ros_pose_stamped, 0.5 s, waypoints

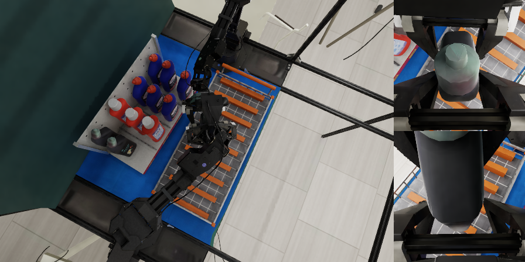R -82 -14 259, -39 69 -61, 87 49 1, 62. L -102 3 327, 26 -36 -89, -85 -53 -4, 41. Camera -139 164 1029, 9 -19 -98, -90 -44 0
right_pose: {position: {x: -0.0824, y: -0.0138, z: 0.2592}, orientation: {x: -0.448, y: -0.776, z: -0.228, w: 0.380}}
right_gripper: {position: 0.0619}
left_pose: {position: {x: -0.1018, y: 0.0029, z: 0.3269}, orientation: {x: 0.850, y: -0.474, z: 0.209, w: 0.095}}
left_gripper: {position: 0.0414}

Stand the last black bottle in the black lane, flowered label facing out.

right_pose: {position: {x: -0.0708, y: -0.0417, z: 0.2772}, orientation: {x: -0.439, y: -0.786, z: -0.223, w: 0.374}}
right_gripper: {position: 0.0623}
left_pose: {position: {x: -0.1065, y: 0.0255, z: 0.3383}, orientation: {x: 0.845, y: -0.484, z: 0.201, w: 0.105}}
left_gripper: {position: 0.0000}
